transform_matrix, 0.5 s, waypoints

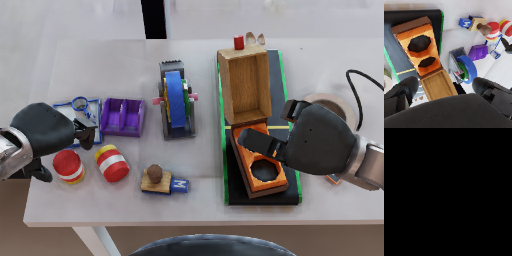R 287 -90 149, 47 49 -73, -16 87 47, 75, tips -16 31 128, -18 117 126, -47 34 57. L 295 222 51, -17 -20 -96, 73 -69 1, 64, tips 31 40 121, 33 115 127, 51 33 44. Camera -14 10 694, 51 1 -86, 3 -100 0
right matrix: -0.865 -0.163 0.475 0.287 0.106 0.865 0.490 -0.090 -0.490 0.475 -0.731 0.149; gripper: 0.075; thumb: -0.016 0.031 0.128; index: -0.018 0.117 0.126; middle: -0.047 0.034 0.057
left matrix: 0.665 0.727 -0.175 0.295 0.698 -0.687 -0.200 0.222 -0.265 0.011 -0.964 0.051; gripper: 0.064; thumb: 0.031 0.040 0.121; index: 0.033 0.115 0.127; middle: 0.051 0.033 0.044

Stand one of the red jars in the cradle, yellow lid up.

right matrix: -0.865 -0.163 0.475 0.287 0.106 0.865 0.490 -0.090 -0.491 0.475 -0.731 0.149; gripper: 0.080; thumb: -0.015 0.031 0.128; index: -0.018 0.116 0.126
left matrix: 0.661 0.730 -0.177 0.291 0.704 -0.684 -0.192 0.221 -0.261 0.003 -0.965 0.035; gripper: 0.061
